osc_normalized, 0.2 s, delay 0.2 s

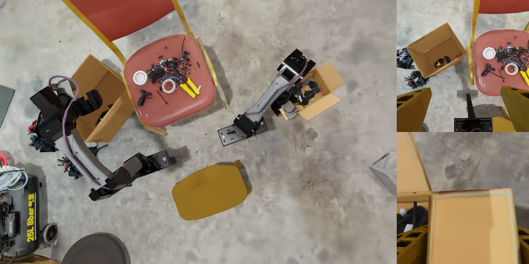R 37 -492 210, -51 -20 -84, -22 97 -9, 73. L 280 273 773, 50 0 -87, 0 -100 0, 94. Camera -76 -195 1659, 11 12 -99, -34 -93 -16

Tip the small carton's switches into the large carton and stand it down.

[-0.006, 0.008, -0.005, 0.002, 0.003, -0.007, -0.32, 0.000, 0.000, 0.000, 0.000, 0.000, 0.000, -1.00]
